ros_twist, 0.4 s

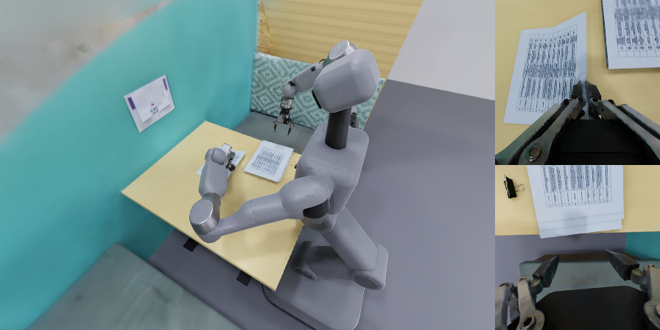R 355 -468 79, -2 18 -98, 100 9 -1, 88. L 490 -55 51, 12 -57 -81, -99 -8 -10, 8. Camera -23 672 991, 34 -61 -72, -87 -49 0

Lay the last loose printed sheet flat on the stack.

right_twist: {linear: {x: 0.000, y: 0.000, z: 0.000}, angular: {x: 0.00, y: 0.00, z: 0.00}}
right_gripper: {position: 0.088}
left_twist: {linear: {x: -0.097, y: -0.103, z: 0.012}, angular: {x: -0.01, y: 0.14, z: 0.02}}
left_gripper: {position: 0.000}
